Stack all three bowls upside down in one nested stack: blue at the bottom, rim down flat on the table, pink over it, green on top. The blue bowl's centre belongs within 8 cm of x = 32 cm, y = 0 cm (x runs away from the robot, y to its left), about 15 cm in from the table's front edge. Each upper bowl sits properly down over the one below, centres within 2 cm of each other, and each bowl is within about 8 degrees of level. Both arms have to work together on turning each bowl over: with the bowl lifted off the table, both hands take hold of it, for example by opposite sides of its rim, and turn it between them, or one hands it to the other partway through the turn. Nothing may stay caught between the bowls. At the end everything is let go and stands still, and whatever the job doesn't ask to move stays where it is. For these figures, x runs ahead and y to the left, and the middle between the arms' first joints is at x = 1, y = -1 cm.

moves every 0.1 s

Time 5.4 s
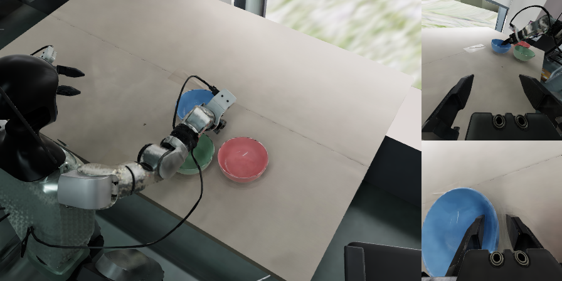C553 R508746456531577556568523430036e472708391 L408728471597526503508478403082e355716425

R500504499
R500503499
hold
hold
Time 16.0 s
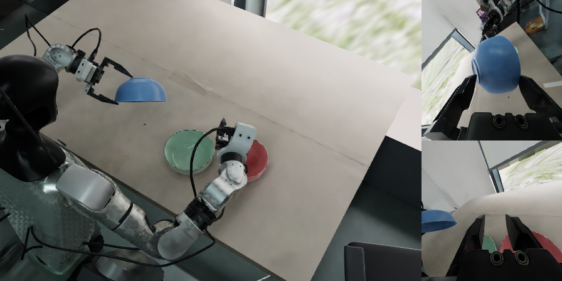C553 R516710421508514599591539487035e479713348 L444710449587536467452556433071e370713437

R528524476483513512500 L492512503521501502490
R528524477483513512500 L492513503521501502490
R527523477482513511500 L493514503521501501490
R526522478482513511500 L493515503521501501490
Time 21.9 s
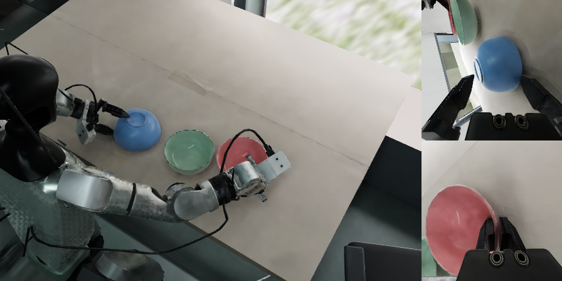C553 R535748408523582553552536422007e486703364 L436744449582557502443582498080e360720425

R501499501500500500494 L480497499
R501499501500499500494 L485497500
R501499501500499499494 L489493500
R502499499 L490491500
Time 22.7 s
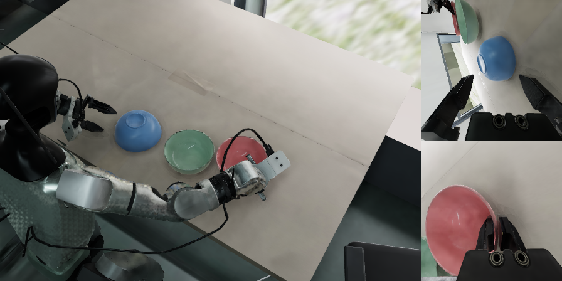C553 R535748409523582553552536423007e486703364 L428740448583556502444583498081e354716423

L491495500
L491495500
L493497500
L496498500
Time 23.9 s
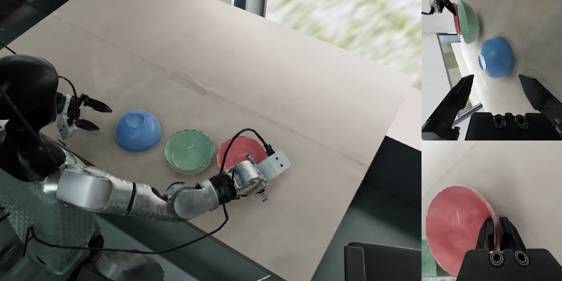C553 R535748408523582553552536423007e486703363 L426738448583556502444583497081e352714423

hold
R497485502504498499494 L501492500492499499500
R495471504508496498494 L502485500484499498500
R491464510514492497494 L504479500479498497500
R488465516517490496494 L505480499477498497500
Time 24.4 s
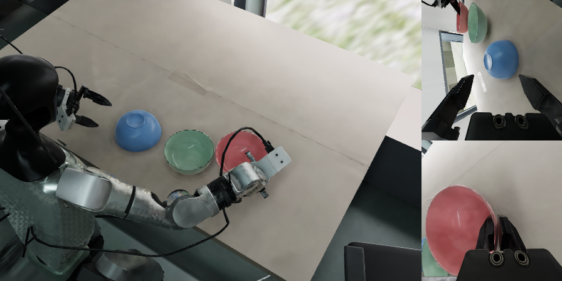C553 R534740408523576561558539428007e486703359 L427733449584554494446582482081e353711426

R485469517518490495494 L505480498477498497500
R484467519519490494494 L506480499476498497500
R483465521520490494494 L506480499476498498500
R481465523520489495494 L507481500476497498500
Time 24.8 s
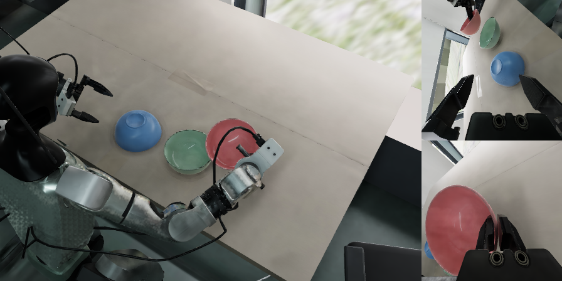C553 R529731413520561577568547444007e484706353 L429726449586548481449576459081e355709429

R479468523519490495494 L507482500477497498500
R478469523519490495494 L508482501477497497500
R476470523519490495494 L508482501477498497500
R475470524519490495494 L509482501477498497500
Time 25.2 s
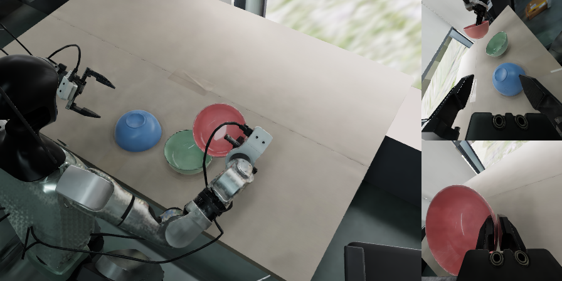C553 R522722421514543589577551463007e483709352 L431720449588538471453563439081e357709431

R474471524519490495494 L509482501477498498500
R473472524519490495494 L510483501477498498500
R473474524519490495494 L510484501477498498500
R472477524518491495494 L510485501477497497500
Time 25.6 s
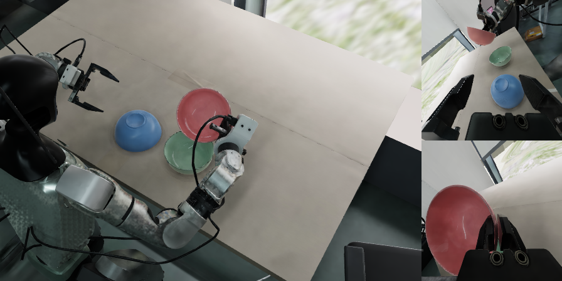C553 R512713429504522597584552484007e480714354 L434715449590527464456545423081e360709433

R472480525517491494494 L510486501477497497500
R471479526517491494494 L511486501478498497500
R471481526517490493494 L512486502478498497500
R470483525517490494494 L512487503478498498500
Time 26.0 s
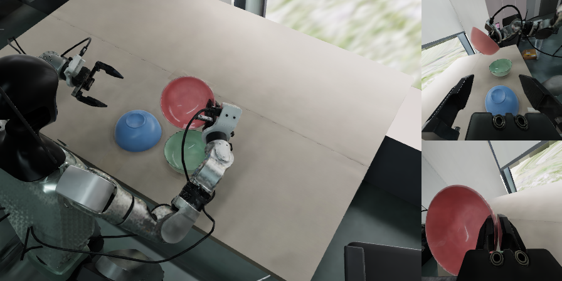C553 R502707438494502600588547505007e477718359 L438711449591513461459524412081e362710434

R470485525517490494494 L512489503478498498500
R471488525516491494494 L512490502478498498500
R480493517510494496494 L508493502486498498500
R482496514509495496494 L508494502488498498500
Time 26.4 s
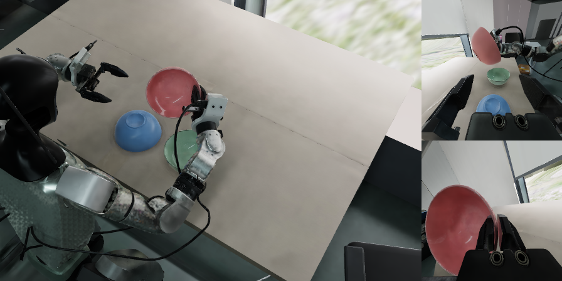C553 R494703446484486598590539520007e475720366 L441708449592502461461504408081e365712435

R482496514509494497494 L508494502488498498500
R481495516510494497494 L508494501487499498500
R487496511507496498494 L506495501492500499500
R488498509506496498494 L506496501494500499500
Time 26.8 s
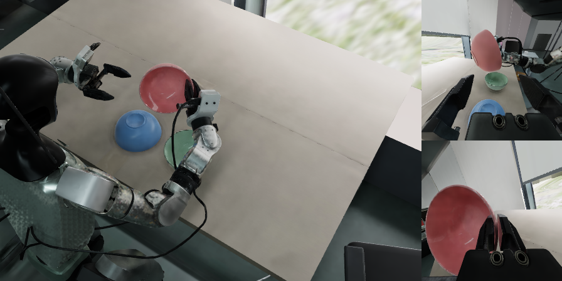C553 R489702449478478595590534528007e473721370 L443707449593496463462492408081e366713435

R488498509506496499494 L506497501494499499500
R488498509506496499494 L506497501494499499500
R489498508505497499494 L505497501494499499500
R489498508505497499494 L505497501495500499500
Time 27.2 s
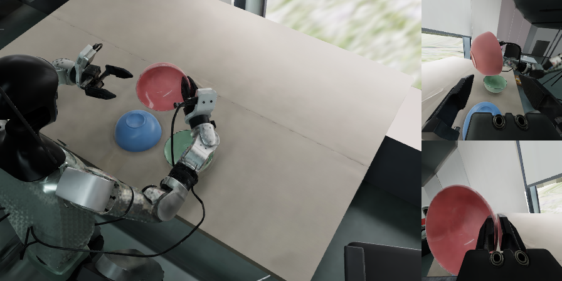C553 R487702452475473593589530533007e472721373 L444707449593492464463485408081e367714435

R488497508505496499494 L504497501495500499500
R489497508504496499494 L504497501495500499500
R491498506503497499494 L504497500497500499500
R492499505 L504498500
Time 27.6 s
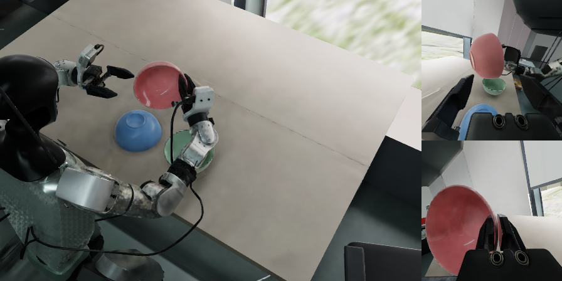C553 R485702453472470591589528536007e471721375 L445707449593489465464480409081e367714435

R493498503 L503498500
R494497503 L502498500
R494497503 L502498500
R494497503 L502498500
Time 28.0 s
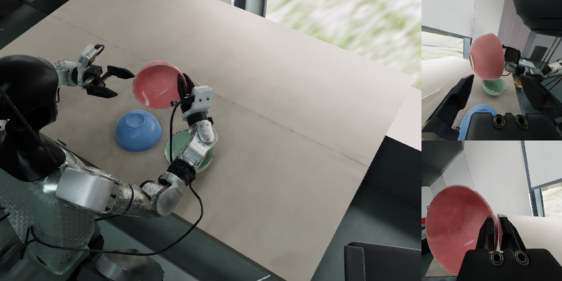C553 R484701454472469591589527537007e471721376 L445707449593489465464480409081e368714435

R496498502 L502499500
R497499501
hold
hold
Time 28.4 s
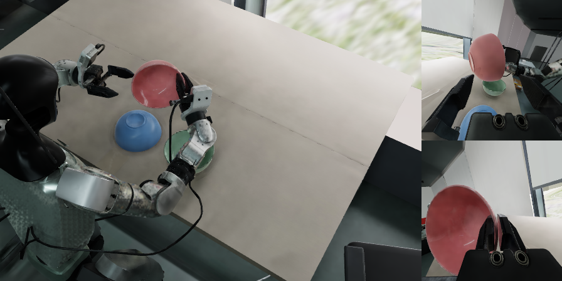C553 R484701454471469591589527538007e470721376 L445706449593489465464480409081e368714435

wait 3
L508498501
L514496501
L516497501
L512500501
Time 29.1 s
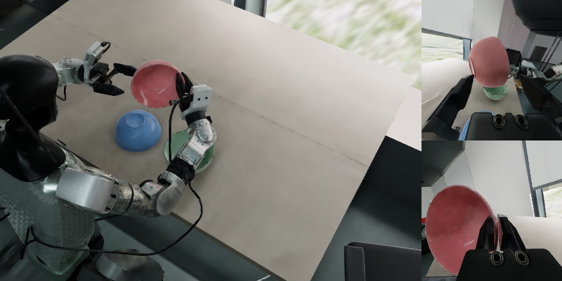C553 R483701454471469591589527538007e470721376 L450705449593488465463481409081e372714436

L510501501
L509501501
L509501501
L508502501
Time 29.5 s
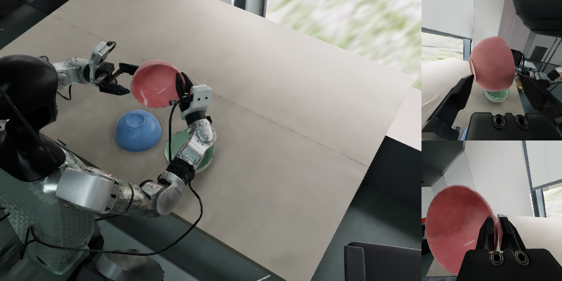C553 R483701454471469591589527538007e470721376 L453705450593489465463480409081e375714437

L508502502
L507501501
L504500501
hold
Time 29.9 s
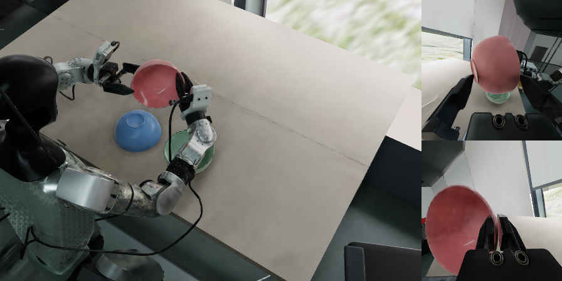C553 R483701454471469591589527538007e470721376 L455705450593489465464480409081e376714438

hold
hold
hold
L500500499501500500460
L500500499501500500460
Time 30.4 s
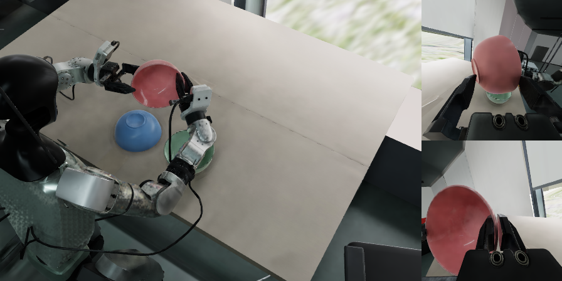C553 R484701454471469591589527538007e470721376 L455705451593489466464480409072e376714438

L500500498501500500460
L500500498501501500460
L500500498500501500460
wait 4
R500500499500500500530
